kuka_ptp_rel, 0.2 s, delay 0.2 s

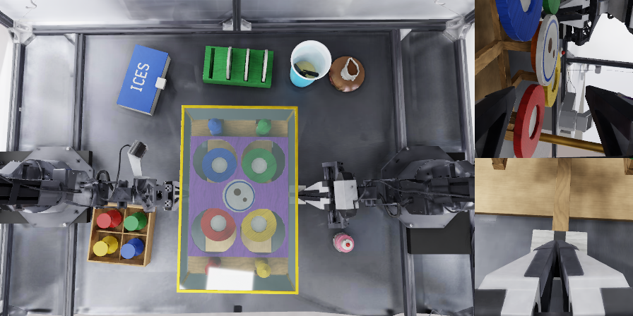R joints 5 -1 76 4 -43 -3, -22 -156 61, -6 84 -53, 100 7 0, 0. L joints -7 1 67 -5 -53 -88, -20 85 126, -1 -96 -26, 1 -26 96, 55. Camera -2 -7 865, 9 1 -100, 0 -100 -1

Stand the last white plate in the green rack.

L: PTP_REL {A1 -0.16, A2 0.05, A3 -0.13, A4 -0.19, A5 0.05, A6 0.09}
L: GRIP(54.9)
